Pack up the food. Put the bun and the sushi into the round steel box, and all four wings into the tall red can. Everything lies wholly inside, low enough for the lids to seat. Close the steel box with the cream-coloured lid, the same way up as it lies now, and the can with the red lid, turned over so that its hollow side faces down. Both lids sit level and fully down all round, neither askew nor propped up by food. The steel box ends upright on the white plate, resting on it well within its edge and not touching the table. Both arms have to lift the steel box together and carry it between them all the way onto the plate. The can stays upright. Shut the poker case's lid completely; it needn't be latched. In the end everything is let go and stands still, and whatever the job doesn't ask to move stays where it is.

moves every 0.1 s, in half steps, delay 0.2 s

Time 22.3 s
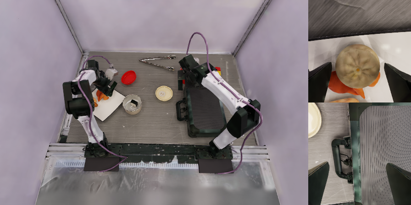C562 R555699380513587548599485499088 L429738397528591531575499434080

L501500498500500500477
L500498500500500500484
L500498500500500500484
L501498498500500500484
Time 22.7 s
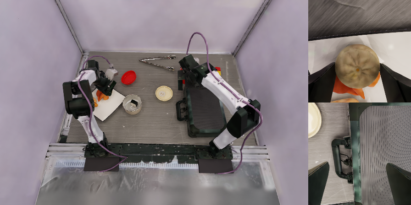C562 R555699380513587548599485499088 L429738397528591531575499434064

L501472498
L503446500
L522418492499498502490
L539392491500494503490
L580392473502488504490
L617404455502482507490
L636424432499474507490
